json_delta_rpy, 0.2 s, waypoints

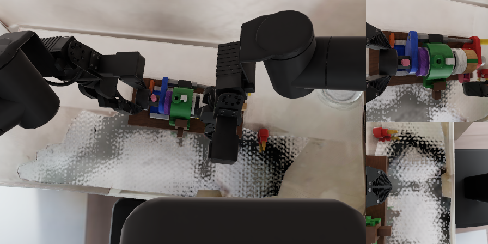R 280 -14 67, -22 1 -98, 3 100 0, 0. L 346 155 68, -2 -47 -88, -100 4 0, 44. Camera 135 36 855, 21 2 -98, 9 -100 0

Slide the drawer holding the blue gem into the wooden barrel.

{"right": {"position": {"x": 11.2, "y": 1.7, "z": 1.0}, "rotation": {"roll": 0.2, "pitch": -0.5, "yaw": -0.1}}, "left": {"position": {"x": -0.2, "y": -0.1, "z": 0.0}, "grip": 0.00}}
